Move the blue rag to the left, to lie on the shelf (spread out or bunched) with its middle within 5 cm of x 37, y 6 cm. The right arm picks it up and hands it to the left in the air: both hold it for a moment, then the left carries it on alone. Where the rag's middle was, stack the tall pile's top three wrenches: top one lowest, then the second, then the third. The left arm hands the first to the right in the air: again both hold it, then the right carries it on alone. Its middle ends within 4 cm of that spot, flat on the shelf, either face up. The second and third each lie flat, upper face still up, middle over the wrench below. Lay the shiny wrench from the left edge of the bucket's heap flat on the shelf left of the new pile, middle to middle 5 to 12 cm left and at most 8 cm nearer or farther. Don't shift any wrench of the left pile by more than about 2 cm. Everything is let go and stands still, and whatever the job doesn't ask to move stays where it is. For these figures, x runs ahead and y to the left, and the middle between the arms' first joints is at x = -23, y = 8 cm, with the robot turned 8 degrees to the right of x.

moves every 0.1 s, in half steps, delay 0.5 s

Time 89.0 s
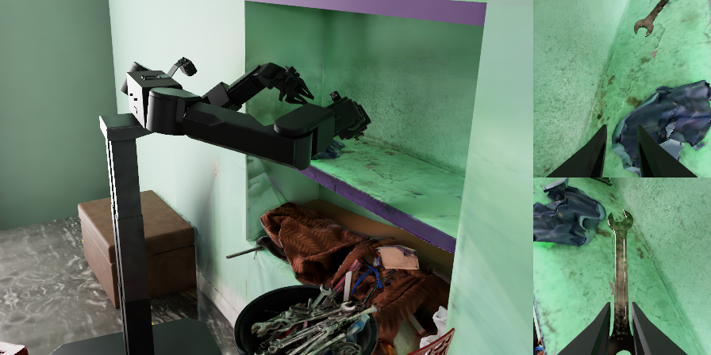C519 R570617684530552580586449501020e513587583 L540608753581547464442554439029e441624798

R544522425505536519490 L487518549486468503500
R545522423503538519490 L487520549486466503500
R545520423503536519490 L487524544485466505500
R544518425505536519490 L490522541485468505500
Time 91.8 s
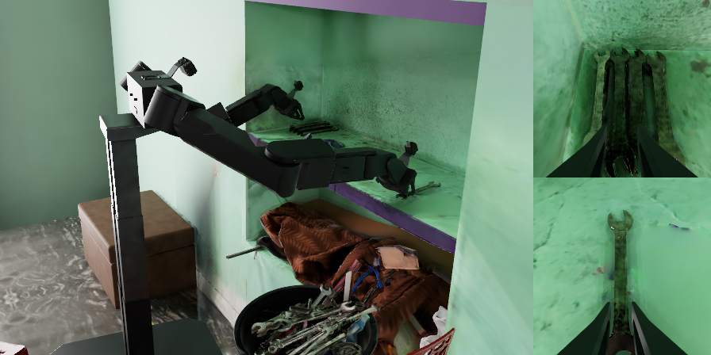C519 R602648636558567546562500422020e508601576 L536639816565566538550501413029e435641791

L500528496
L500524496
L500522494
L502518494
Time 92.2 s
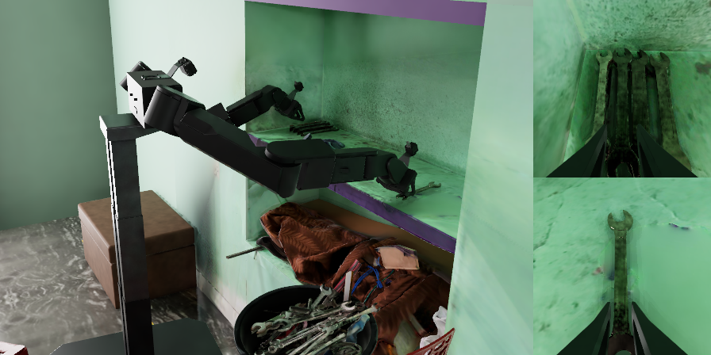C519 R603648635558567546562500421020e508601576 L537640817565565539551501414029e435641791

L502518494
L502518494
L502518494
L502514494
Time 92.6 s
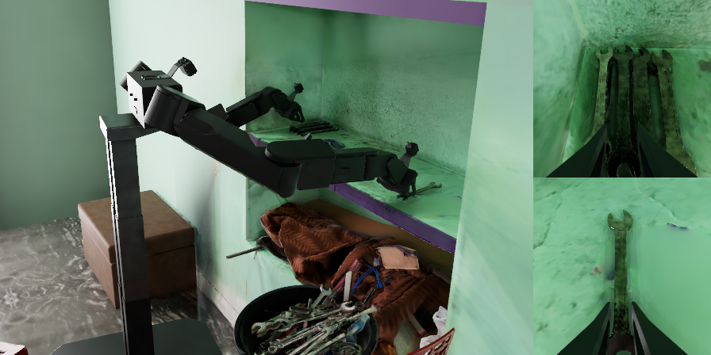C519 R603648635559567546562500421020e508601576 L536641817565565539551501414029e434641791

L501510496
L501504498
hold
hold
R500502500
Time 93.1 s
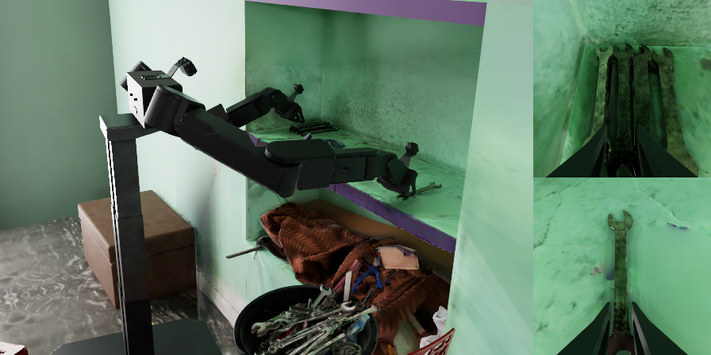C519 R603648635558567546562500421020e508601576 L537643817565566538551501414029e434642791

R500504500 L501504498
R500506500 L501506496
R500506500 L501508496
R498506499500500500515 L501508498
R498506499500500500515 L501508498
R498504499500500500513 L498510499
R498504499 L501510498
